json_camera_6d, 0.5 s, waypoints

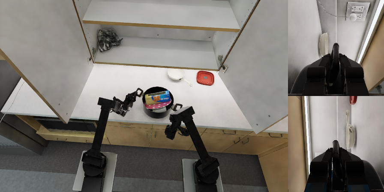R 267 105 1214, 44 -74 51, -2 56 83, 12. L -60 -26 1306, 44 -73 53, 3 -58 -82, 14. Camera 1183, 2 -55 -83
{"right": {"position": [0.267, 0.105, 1.214], "rotation": [0.900, 0.369, -0.232, -0.018, 0.562, 0.827], "gripper": 0.012}, "left": {"position": [-0.060, -0.026, 1.306], "rotation": [-0.898, -0.373, 0.235, 0.026, -0.577, -0.816], "gripper": 0.014}}

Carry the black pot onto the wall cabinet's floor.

{"right": {"position": [0.261, -0.005, 1.073], "rotation": [0.976, 0.193, -0.096, -0.028, 0.554, 0.832], "gripper": 0.000}, "left": {"position": [-0.094, -0.073, 1.115], "rotation": [-0.977, -0.185, 0.102, 0.021, -0.568, -0.823], "gripper": 0.000}}
